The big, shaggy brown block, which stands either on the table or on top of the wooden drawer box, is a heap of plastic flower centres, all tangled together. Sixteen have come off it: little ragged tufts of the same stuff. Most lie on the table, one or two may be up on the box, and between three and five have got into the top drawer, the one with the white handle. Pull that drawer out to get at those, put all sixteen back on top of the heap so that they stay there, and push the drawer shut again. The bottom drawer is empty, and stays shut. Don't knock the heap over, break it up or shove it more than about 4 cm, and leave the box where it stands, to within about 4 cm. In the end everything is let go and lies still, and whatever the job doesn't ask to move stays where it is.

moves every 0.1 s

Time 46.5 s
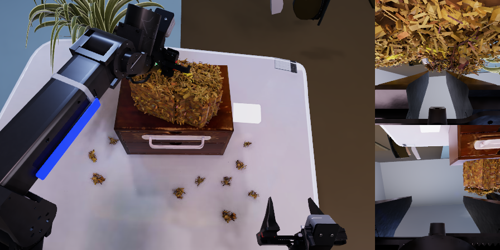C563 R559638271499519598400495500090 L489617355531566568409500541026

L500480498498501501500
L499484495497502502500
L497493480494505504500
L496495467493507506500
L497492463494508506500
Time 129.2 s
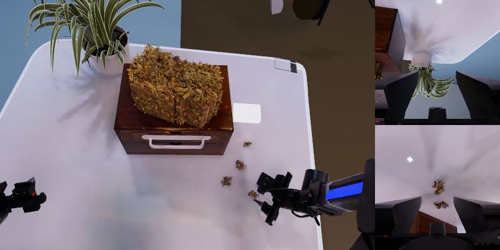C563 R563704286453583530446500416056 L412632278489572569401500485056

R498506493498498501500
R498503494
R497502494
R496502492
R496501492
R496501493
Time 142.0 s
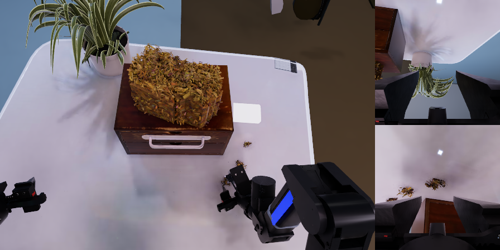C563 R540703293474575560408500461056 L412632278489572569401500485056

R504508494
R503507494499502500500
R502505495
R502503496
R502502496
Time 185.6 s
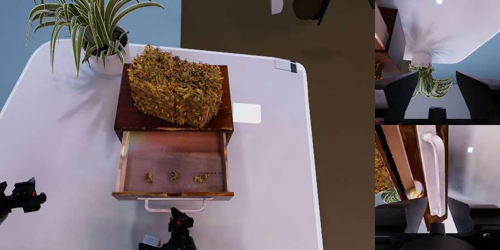C563 R493672267473555579492580441035 L412632278489572569401500485056

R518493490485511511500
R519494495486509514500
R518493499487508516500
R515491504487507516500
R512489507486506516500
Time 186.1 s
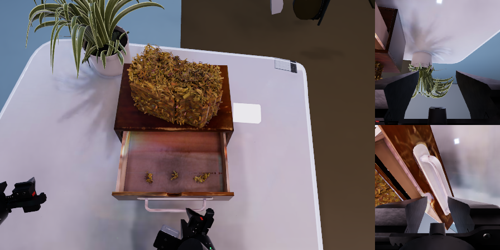C563 R502667267469562572464562430035 L412632278489572569401500485056

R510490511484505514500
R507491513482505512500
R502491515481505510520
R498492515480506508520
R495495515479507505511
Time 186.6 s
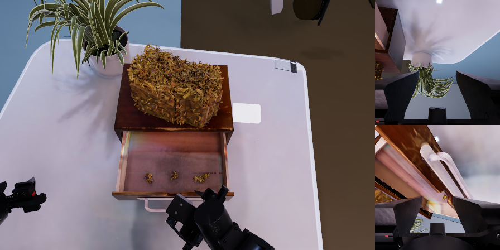C563 R504661275463573558446533423054 L412632278489572569401500485056

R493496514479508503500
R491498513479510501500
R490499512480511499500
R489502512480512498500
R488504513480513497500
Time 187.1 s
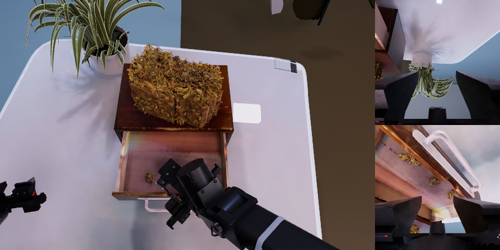C563 R499660283469586540432509428055 L412632278489572569401500485056

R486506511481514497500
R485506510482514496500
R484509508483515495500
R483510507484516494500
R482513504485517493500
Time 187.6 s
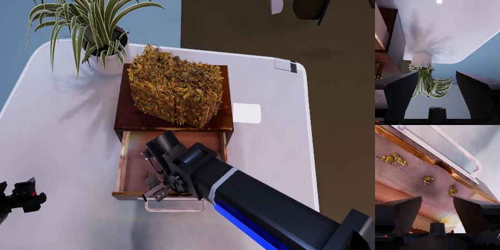C563 R489663289481596522416496446055 L412632278489572569401500485056

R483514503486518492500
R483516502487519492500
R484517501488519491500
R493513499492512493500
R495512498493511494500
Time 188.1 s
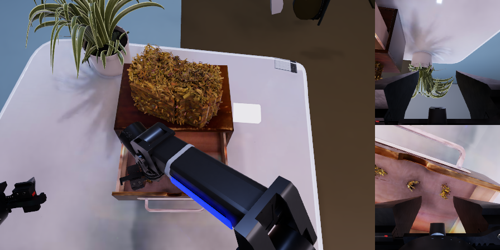C563 R481668290492599509405495469055 L412632278489572569401500485056

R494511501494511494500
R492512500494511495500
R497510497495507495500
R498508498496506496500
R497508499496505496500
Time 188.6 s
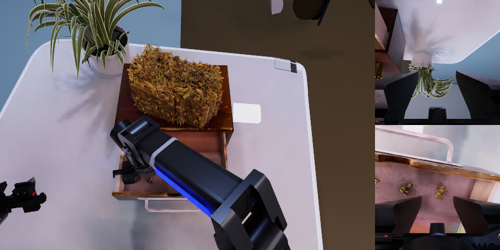C563 R477672291497600503401497483055 L412632278489572569401500485056

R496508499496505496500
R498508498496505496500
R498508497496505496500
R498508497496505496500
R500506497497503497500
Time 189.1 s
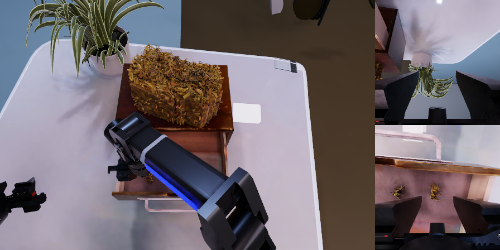C563 R474674291499600500400499492055 L412632278489572569401500485056

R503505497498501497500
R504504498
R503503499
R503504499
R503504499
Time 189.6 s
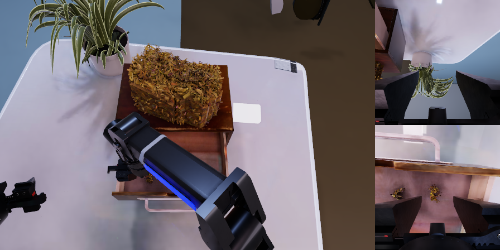C563 R474674291500600498400500493055 L412632278489572569401500485056

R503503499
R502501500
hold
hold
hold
